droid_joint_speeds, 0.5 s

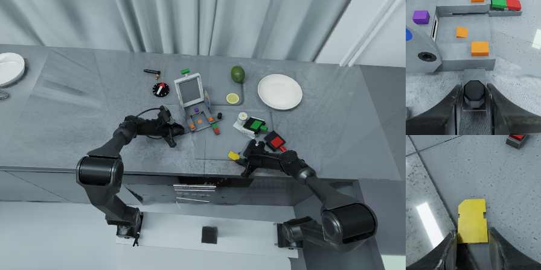R joints 19 78 -33 67 33 -100, 247 -102 12, 31 62 -72, 90 -45 1, 27. L joints 0 94 -51 -70 48 111, 350 142 29, 35 -68 -64, -89 -46 0, 18. Camera -115 28 873, 47 2 -88, 6 -100 1

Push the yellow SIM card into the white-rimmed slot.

[0.14, -0.16, -0.23, -0.54, -0.01, 0.83, 1.00, 0.00, 0.00, 0.00, 0.00, 0.00, 0.00, 1.00]
